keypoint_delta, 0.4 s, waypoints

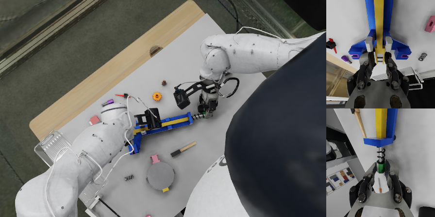R 154 1052 176, -3 77 -64, -19 62 76, 23. L -124 1050 108, 1 100 0, 24 0 -97, 25. Camera 1082, 0 98 18, 100 0 0

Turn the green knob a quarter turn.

R496508512499499502509473464 L498500500497500524509500476
